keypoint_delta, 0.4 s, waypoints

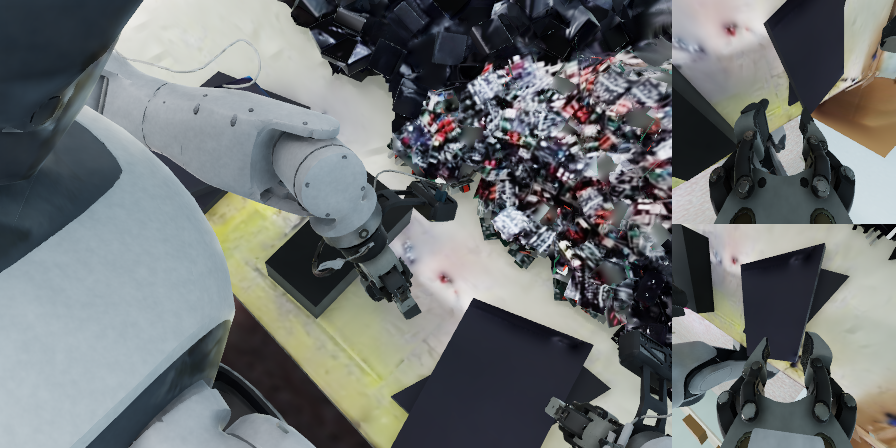R 282 871 149, -20 85 49, 83 41 -37, 45. L 85 863 293, 43 84 -31, 44 -50 -75, 39. Camera 987, 0 91 42, 100 0 0

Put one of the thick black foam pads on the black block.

R512536500488500487478501490 L528550432516492511521491502
